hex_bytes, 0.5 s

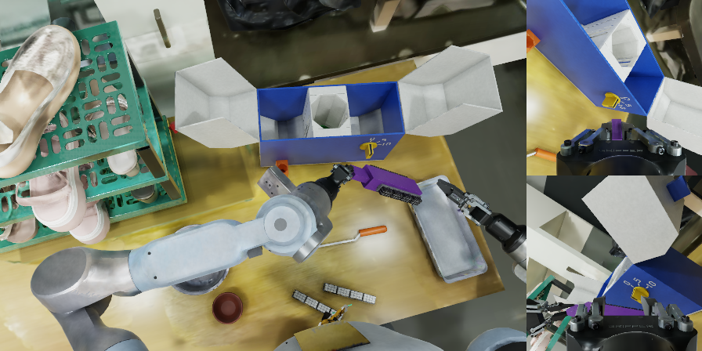R 390 968 256, -75 4 66, 38 84 38, 50. L 177 916 272, 49 70 51, 50 -71 49, 14. Camera 1178, 0 96 27, 100 0 0

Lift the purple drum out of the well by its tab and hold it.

6A47267FA8BD60451F83B70554B8A5864735485FFF
